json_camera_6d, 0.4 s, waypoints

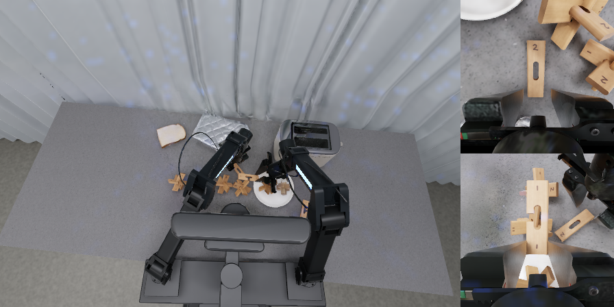R 114 101 964, -63 38 68, -1 -88 48, 27. L 24 53 1085, -1 41 91, -79 56 -26, 41. Camera 1054, 1 -39 -92
{"right": {"position": [0.114, 0.101, 0.964], "rotation": [-0.773, -0.295, -0.562, -0.012, -0.878, 0.478], "gripper": 0.027}, "left": {"position": [0.024, 0.053, 1.085], "rotation": [0.615, 0.723, -0.316, -0.789, 0.558, -0.257], "gripper": 0.041}}

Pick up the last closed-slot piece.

{"right": {"position": [0.114, 0.101, 0.964], "rotation": [-0.773, -0.294, -0.561, -0.012, -0.878, 0.478], "gripper": 0.015}, "left": {"position": [0.024, 0.058, 1.109], "rotation": [0.601, 0.738, -0.307, -0.799, 0.550, -0.244], "gripper": 0.041}}
